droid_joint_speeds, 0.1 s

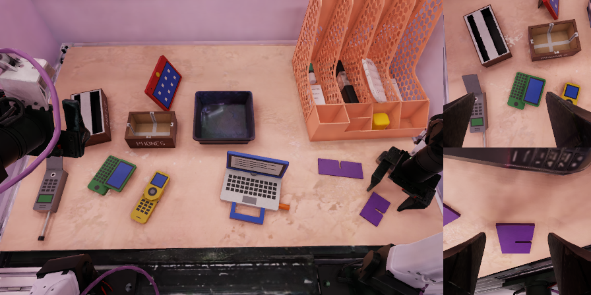R joints -29 94 52 -48 0 11, 201 -410 25, -1 0 -100, -66 -75 0, 75. L joints 8 51 57 -42 11 13, 268 323 245, 81 -5 -58, -12 -99 -9, 88. Camera -24 18 701, 48 -1 -88, -1 -100 0

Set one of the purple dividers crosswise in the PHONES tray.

[0.00, 0.06, -0.06, 0.11, 0.00, 0.00, 0.15, 0.00, 0.00, 0.00, 0.00, 0.00, 0.00, 0.00]
